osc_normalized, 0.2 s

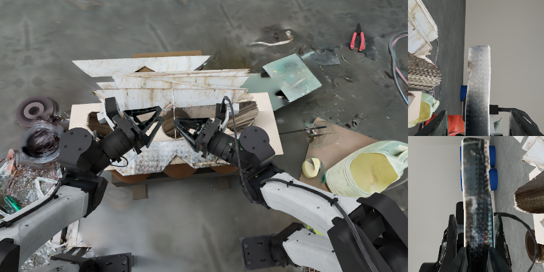R 304 -13 201, 58 81 -3, -3 -2 -100, 17. L 331 42 199, 58 -81 -4, 4 -2 100, 46. Camera 50 -9 724, 38 -10 -92, -12 -99 6

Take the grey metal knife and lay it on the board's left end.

[-0.006, 0.002, 0.000, 0.000, 0.000, 0.000, 0.79, 0.000, -0.003, -0.001, 0.000, 0.000, 0.000, 0.08]
